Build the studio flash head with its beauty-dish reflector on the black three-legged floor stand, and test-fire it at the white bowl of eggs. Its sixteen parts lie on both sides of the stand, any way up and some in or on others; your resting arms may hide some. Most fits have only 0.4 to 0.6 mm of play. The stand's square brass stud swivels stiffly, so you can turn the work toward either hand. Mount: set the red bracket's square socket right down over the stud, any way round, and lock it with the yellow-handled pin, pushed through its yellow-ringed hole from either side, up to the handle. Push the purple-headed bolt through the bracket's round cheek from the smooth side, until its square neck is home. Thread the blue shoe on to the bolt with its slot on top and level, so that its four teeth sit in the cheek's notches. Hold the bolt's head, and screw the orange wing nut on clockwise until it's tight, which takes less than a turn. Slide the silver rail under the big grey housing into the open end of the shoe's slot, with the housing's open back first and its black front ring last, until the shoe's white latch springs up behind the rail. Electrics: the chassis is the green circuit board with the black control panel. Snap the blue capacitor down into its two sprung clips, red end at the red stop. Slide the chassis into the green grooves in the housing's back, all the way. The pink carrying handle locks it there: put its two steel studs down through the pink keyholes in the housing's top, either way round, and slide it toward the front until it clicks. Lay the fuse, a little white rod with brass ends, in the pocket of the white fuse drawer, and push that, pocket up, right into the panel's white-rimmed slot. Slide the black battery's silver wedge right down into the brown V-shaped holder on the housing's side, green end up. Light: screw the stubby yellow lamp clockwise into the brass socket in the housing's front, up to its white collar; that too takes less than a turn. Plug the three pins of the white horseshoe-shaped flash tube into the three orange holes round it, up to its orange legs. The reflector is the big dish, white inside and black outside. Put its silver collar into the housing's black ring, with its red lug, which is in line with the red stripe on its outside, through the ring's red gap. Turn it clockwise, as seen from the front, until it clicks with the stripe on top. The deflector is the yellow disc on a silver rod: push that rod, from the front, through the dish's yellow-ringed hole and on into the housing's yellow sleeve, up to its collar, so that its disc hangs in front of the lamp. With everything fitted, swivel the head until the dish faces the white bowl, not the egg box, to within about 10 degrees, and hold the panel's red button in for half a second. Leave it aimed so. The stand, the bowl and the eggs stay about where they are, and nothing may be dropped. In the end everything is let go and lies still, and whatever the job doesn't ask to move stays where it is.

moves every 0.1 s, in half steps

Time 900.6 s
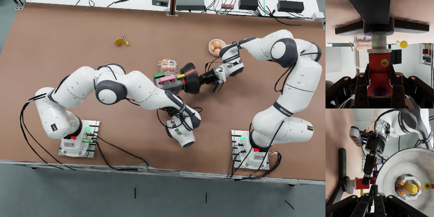C569 R541791394413491451506400507005e643692386 L511799387472527592404498472037e447702354

R496502488492496504495 L492572490488498496490
R496502488492496502496 L492572490488496496490
R496502488492496502495 L492572490488496496490
R496502488494496504496 L492572490488496496490
R496502488494496504495 L494560492490498498490
R496502488494496504495 L496548492492498498490
R496502488494496504495 L496536494494498498490
R496502488494496504495 L498524496496500498490
R498500492496498502495 L498512498498500500490
R500500498500500500495 L500500500
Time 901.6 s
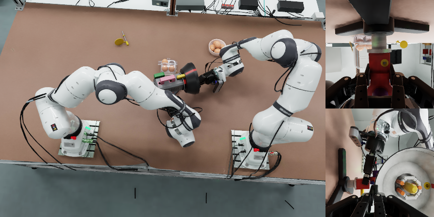C569 R541791394413491451506400507005e643692386 L511799387472527592404498472037e447702354

R500500498500500500520 L500500500500500500523
R500500498500500500520 L500500500500500500523
R500500498500500500520 L500500500500500500523
R500500500500500500509 L500498500500500500519
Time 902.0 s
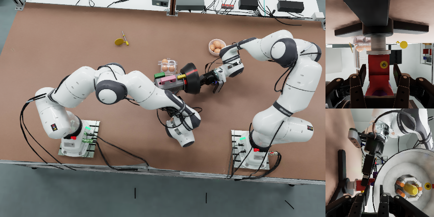C569 R542791393414491450506401508025e643692386 L511800387472528592404497472057e447702354

R500498506 L502494498502500498505
R498498508 L504490496
R498498508 L504490496
R500498508 L504490496
R500498508 L504490496
R500498506 L504490496
R500500506 L502490498
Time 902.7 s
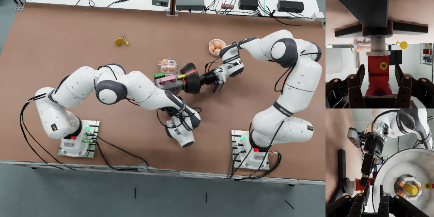C569 R541791393414491451506400508025e643692386 L511800387472528592404497472060e448702354

R500500504 L502490500
L500492502
L498494502
hold
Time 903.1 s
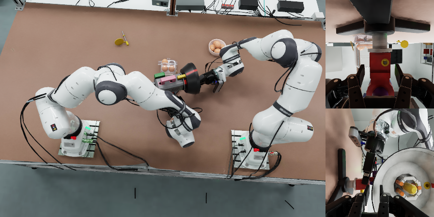C569 R541791394413491451506400507025e643692386 L512799387473527592404498472060e447702353

L496502500
R512504508 L503496476498498500469
R525504515 L510490454498498498469
R535506521 L517476431494496488469
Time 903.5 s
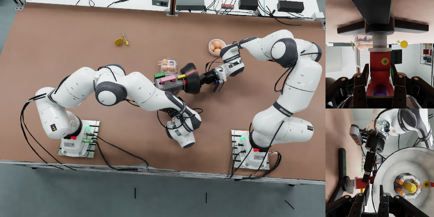C569 R542791395413491451506400507025e643692386 L512799385473528592404499472040e448701352

R541506520 L521466419491492480485
R543506516 L522448413489490472493
R540506510 L526430405487490467493
R534506505 L523426423493492470493
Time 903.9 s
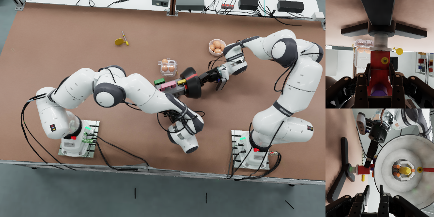C569 R547791399412491453506400507025e644692386 L514799374472538588406506468037e448700350

R530506503 L521404433495490466490
R528508501 L520380445499486464490
R528508501 L518366457500484462490
R524508497 L517342465500480458490
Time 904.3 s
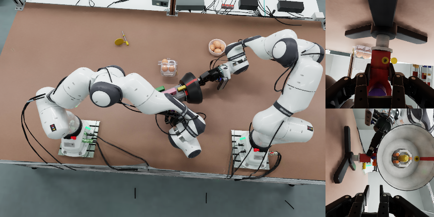C569 R549791400412492453506400507025e645692386 L516797362473550582409514462038e446697349

R520506495 L513348485507486468490
R516506493 L510360506513490477490
R514506491 L506344510513490475490
R514508491 L501352518517490481490
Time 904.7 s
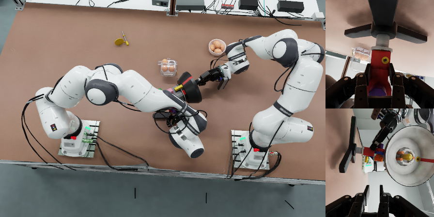C569 R550791400412492452506400507025e645692386 L518793357474558577413522455038e444693349

R514508491 L499354522517492485490
R512506496 L499360526520498489490
R506504500 L499352524520496489490
L497354524522498489490
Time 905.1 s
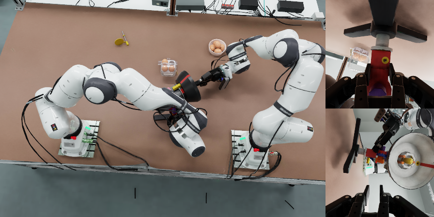C569 R552792399413492451505400507025e646692386 L518791356474561575416524452038e443691349

R496504500 L497356526522498491490
R494502500 L497358528524500493490
R494500498 L495360530524500493490
L495362532524500495490
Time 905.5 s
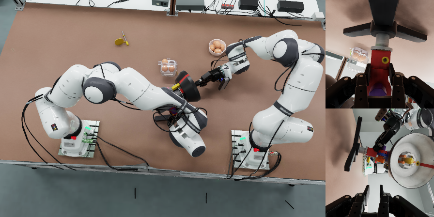C569 R551792399414491451506400508025e647693386 L518791355474562574416524451038e443691349

L495362532524500495490
L495362532524500495490
L495362532524500495490
L495362532524500495490
L495362532524500495490
L495362532524500495490
L495362532524500495490
L495362532524500495490
R500500500 L500500500500500500490
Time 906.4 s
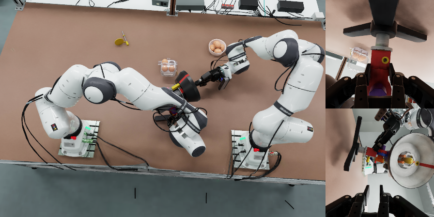C569 R551792400414491451506401508025e647693386 L518791355474562574416524451038e443691349

hold
L500508502
L498496506
L498478512508496498490
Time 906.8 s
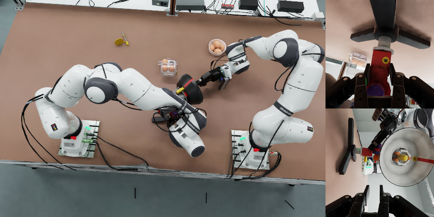C569 R551792400414491451506401508025e647693386 L518796354474564573415520452039e444692350

L502470512510494494490
L502470512510494494490
L502470512510494494490
L504472508510492500490
L506476504510492508490
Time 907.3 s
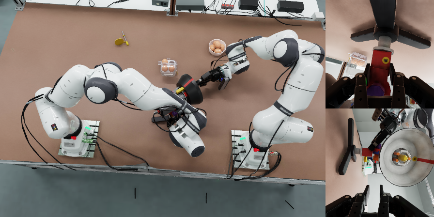C569 R551792400414491451506401508025e647693386 L518796354473563573415520451039e444693350

L508480500511490516490
L512482496509492524490
L514484491509492528490
L514482489507492530490
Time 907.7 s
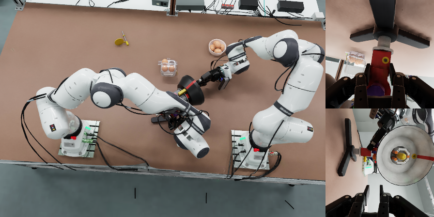C569 R551792400413491451506400508025e647693386 L519797354466559573416515449039e448700347

L512480488505494532490
L512480490503494536490
L506476494501494528490
L506476496499496522490
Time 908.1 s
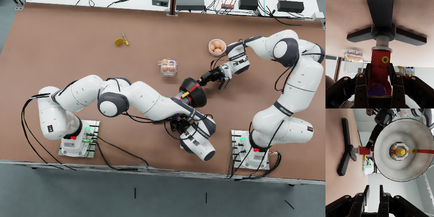C569 R551792400413491451506400508025e647693386 L520798353458553574416509446038e452708341

L504476496497498516490
L504476496497500514490
L504476498496502512490
L502478498498502512490
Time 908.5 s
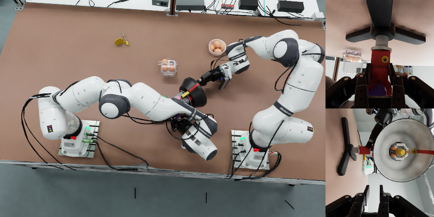C569 R551792400413491451506400508025e647693386 L520798352456553573417506445037e453710340

L502478498498504510490
L500478500500504510490
L500478502500502506490
L498480504
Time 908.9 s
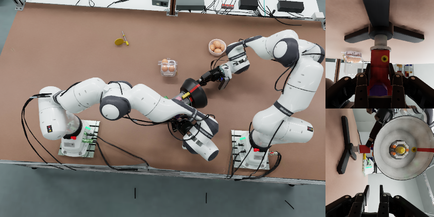C569 R551792400413491451506400508025e647693386 L521798351455553572416503446037e454711339

L496480506
L494480508
L494480508
R504502500 L495478516506500500490
R510502504 L497476524508500498490
R520502509 L493476536508504498490
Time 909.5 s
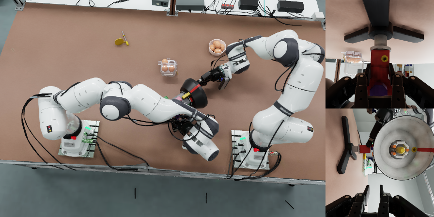C569 R551792400414491450506400508025e647693386 L521798351455553572416502446037e454711339

R531504517 L490474550508508498490
R541504524 L487474571508516498490
R547502532 L482472589508522498490
R548498536 L480472607508530498490
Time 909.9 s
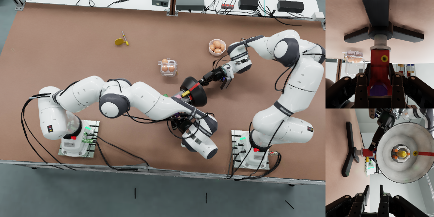C569 R555794401414493450504400507025e648693386 L520798355457553573414502448037e452708342

R548496536498502506500 L477472615508534498490
R539494530496500506500 L475472617508536496490
R533496527496500506500 L471470613508538496490
R523498521496500506500 L470470603508538496490
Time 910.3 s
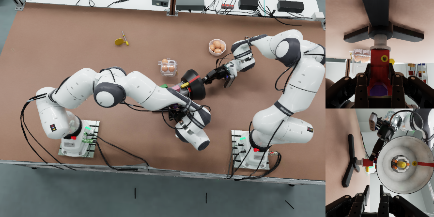C569 R560793404413494450503400507025e650693386 L518798369466552578409502459036e448700350

R515498515498500506500 L472470591508536496490
R510500512498500506500 L477470567508530496490
R508498512496500506500 L480470555506528496490
R508498512496500506500 L484468545506526496490
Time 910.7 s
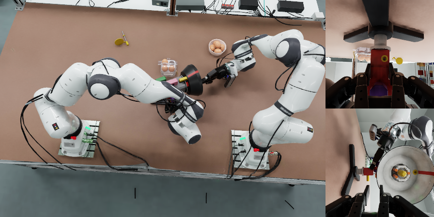C569 R561793404413494450503400507025e650693386 L515798379473551581406502467036e443694356

R508498512496500506500 L490468540506526496490
R508502512498500506500 L491468534506522496490
R506504510 L493468532506520494490
R502506506 L493468532504518494490
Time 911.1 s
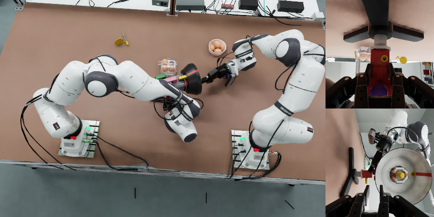C569 R562793406414492450505400507025e651694386 L514798382476551583404501472036e440691358

R500506502 L495468532504520494490
R498502500 L495468528504518494490
L495468528504518494490
R498496498 L495470526504516494490
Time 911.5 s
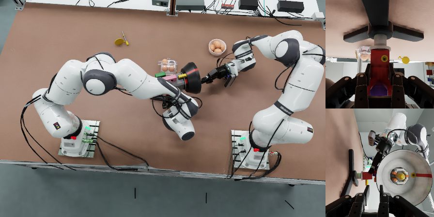C569 R562794406414490451506401509025e651696387 L514798384479551583403501475036e439690359

R498496498 L497472522504516494490
R498496498 L499472518504514494490
R498496498 L499472514504514494490
R498496498 L500472512504514494490
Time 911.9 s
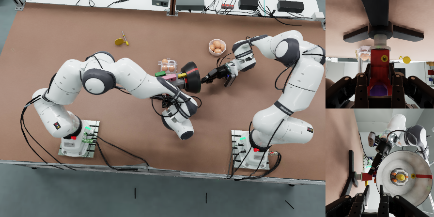C569 R562793406414490451507401509025e651696387 L513798385480551584403501476036e438689359

R498496498 L500472512504514494490
L500472512504512494490
L498472510504512494490
L498472506504510496490
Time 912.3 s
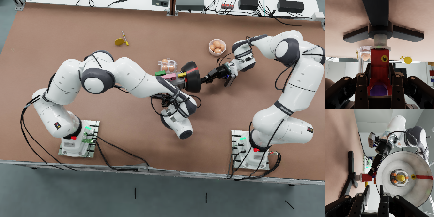C569 R562793406414490450507401508025e651696387 L513798386481551584403502477036e437689360

L498474504504510496490
L500474504504510496490
L500474504504510496490
L500474504504510496490
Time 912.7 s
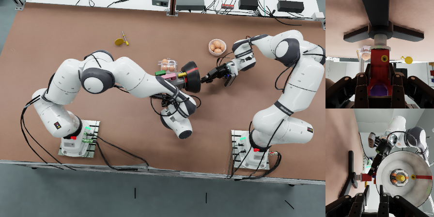C569 R562793406414490450507401508025e651696387 L513798387482551584402502478036e437688360

R500502496 L498474502504508496490
R500504496 L498474502504506496490
R500504496 L500474500506506496490
R500504496 L500474500506506496490
R500502496 L500474500506506496490
R500502496 L500474500506506496490
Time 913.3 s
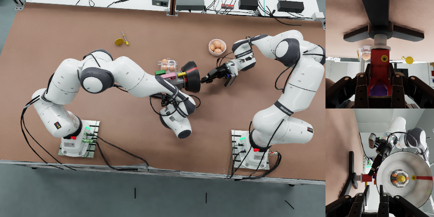C569 R562793406414491450506401508025e651696387 L513798387483551584402502479036e437687360

L500474500504506496490
L500474500504506496490
L500474500504506496490
L500474500504506496490
L500474500504506496490
L502476496504506496490
L502476492504506496490
L504476490504506496490
L504478488504506496490
L504480488504506496490
L504484490504506496490
L504488490504506496490
L504492490504506496490
L504492490504504496490
L504492490504504496490
L504492490504504496490
L504492490504504496490
L504492490504504496490
L504492490504504496490
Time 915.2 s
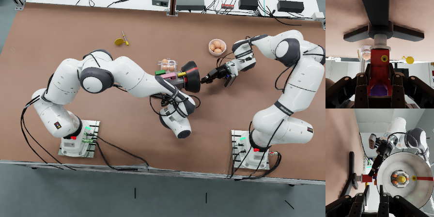C569 R562793405414491450506400508025e651696387 L513798387484551584402502479036e437687360

L504490490504504496490
L504490490
L502490492
L502490492
L502490492
L502496492
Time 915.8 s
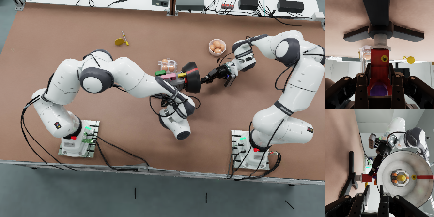C569 R562793405414491450506400508025e651696387 L513798387485551585402503481036e437687360

L502500494
L502506496
L500510498
L500514498
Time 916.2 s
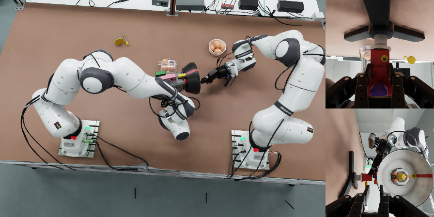C569 R562793405414491450506400508025e651696387 L514798386486550585402504482036e437687360

L500518498
L500518500
L500516500
L500516500
L500518500
L500516500
L500516500
L500516500
L500518500
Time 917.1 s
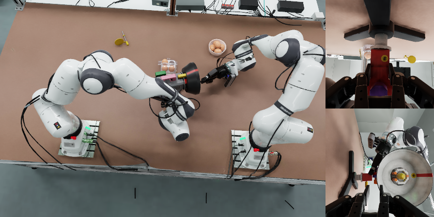C569 R562793406414491450506400508025e651696387 L514798386486549586402504482036e437687359

L500518500
L500518500
L500518500
L500518500
L500520500496498500534
L500522500496498500534
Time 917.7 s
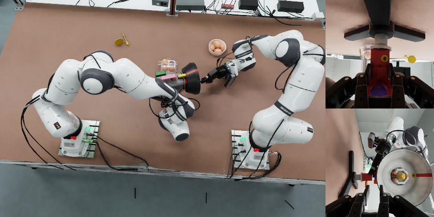C569 R562793406414491450506400508025e651696387 L514797386487548587402506482042e437687359

L500520500496498500534
L494528490492498504523
L487530483488500506510
L481528477486500509500
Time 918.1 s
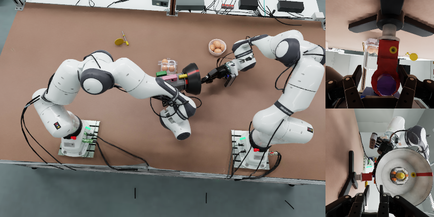C569 R562793406414491450506400508025e651696387 L516794389487545588402509481070e437687359

L477518479492500508500
L473508479498498506500
L477500467496498506500
L480502451492500508500
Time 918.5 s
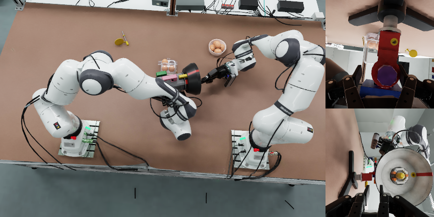C569 R562793406414491450506400508025e651696387 L516789389487541590403511480070e437686357

L483508439488502508500
L485512433486500509500
L485516431484500509500
L483522439482498509500
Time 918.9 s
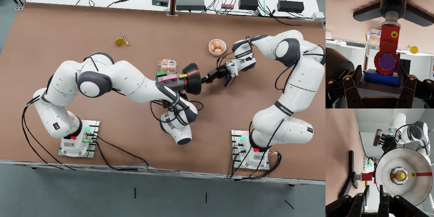C569 R562793406414491450506400508025e651696387 L518785384489539591402513482070e437685355

L480530445480498511500
L472536451481496513500
L468542455481496513500
L468542455481494515500
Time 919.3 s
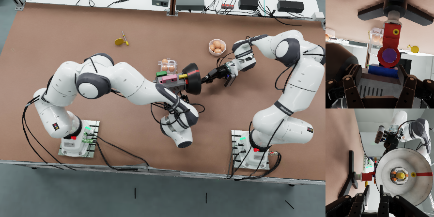C569 R562793406414491450506400508025e651696387 L519782380490539592402514483070e437684353

L468542455481494515500
L470540453481494513500
L470544457481496513500
L468546461479496513500
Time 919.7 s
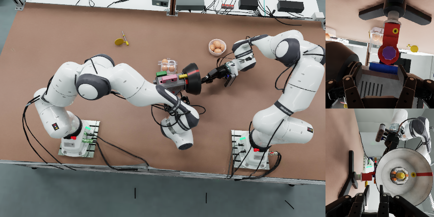C569 R562793406414491450506400508025e651696387 L519781378490539592402514483070e437684352

L467548467479496515500
L465550471481496515500
L467550471481496515500
L467550471481496515500
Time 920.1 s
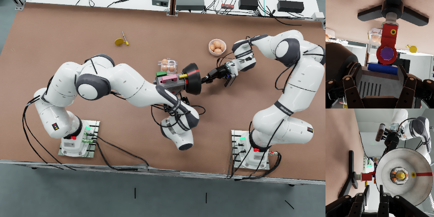C569 R562793406414491450506400508025e651696387 L518782377488540591403513482070e437684352

L471546475483498513500
L479538481484498511500
L488528488490500506500
L494518496494500502500
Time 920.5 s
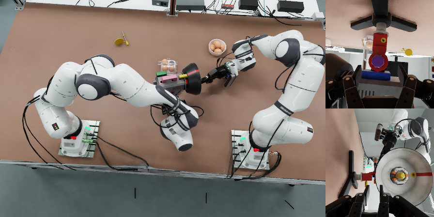C569 R562793406414491450506400508025e651696387 L515786374486545588402507481070e437684352

L498510502
L500508504
L500504504
hold
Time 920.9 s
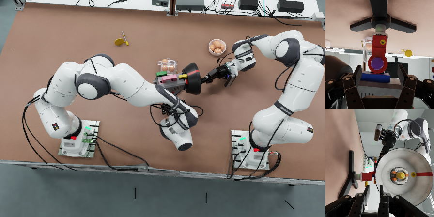C569 R562793406414491450506400508025e651696387 L515787374485546588402506480070e437684352

hold
hold
hold
hold
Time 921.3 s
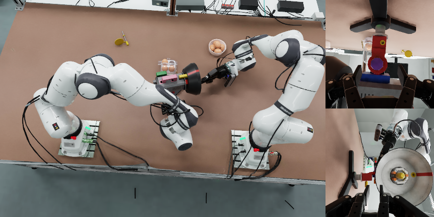C569 R562793406414491450506400508025e651696387 L515787374485546587402506480070e437684352

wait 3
L505484480500496492500
L508468458497492486500
L508448448495484472500
L502430450494476462500
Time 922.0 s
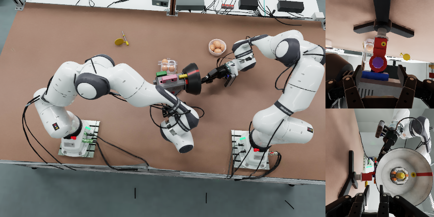C569 R562793406414491450506400508025e651696387 L517785368486550585404514476070e437683352

L493412466494472458460
L485398483494470456460
L476390503494468454460
L473388513494468454475
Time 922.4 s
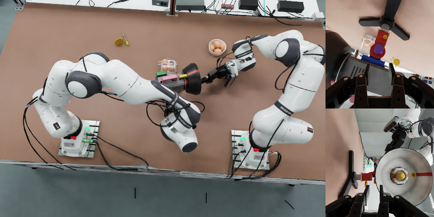C569 R562793406414491450506400508025e651696387 L516774364484557581414532461034e431677351

L465390527494468454491
L457392536494470454500
L450394546496468454500
L444394554496468456500
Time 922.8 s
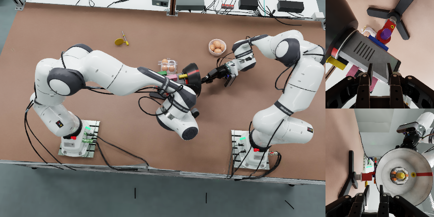C569 R562793406414491450506400508025e651696387 L513760369484565574430546445029e419667349

L439396565498466456500
L435396571498466458500
L431400579498464458500
L429404583500464460500
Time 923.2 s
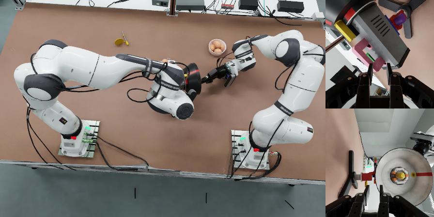C569 R562793406414491450506400508025e651696387 L507747378485573567452554431029e405658342

L431412585503464464500
L433420583503466468500
L443432570503472472500
L445440570501474474500
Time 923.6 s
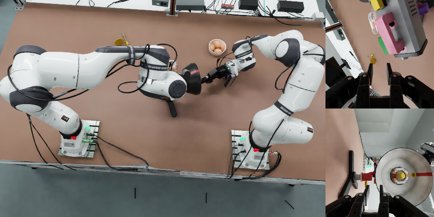C569 R562793406414491450506400508025e651696387 L500739390485576563473558423029e395655332

L445442574499474474500
L447444572499474474500
L445446578499474474500
L443448580499474474500
